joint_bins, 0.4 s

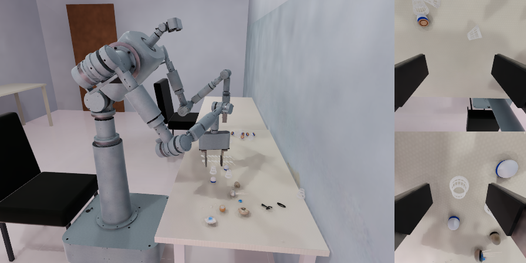R joints -13 94 -155 83 -153 99 -35, 395 -54 56, 0 1 -100, 98 19 0, 74. L joints -155 -89 102 -112 -7 132 -16, 449 414 160, -2 1 -100, 1 -100 -1, 88. Camera 425 -1216 657, -9 93 -34, 100 10 0

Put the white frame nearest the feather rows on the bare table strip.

125 127 127 124 125 121 125 167 128 128 128 128 128 128 128 254
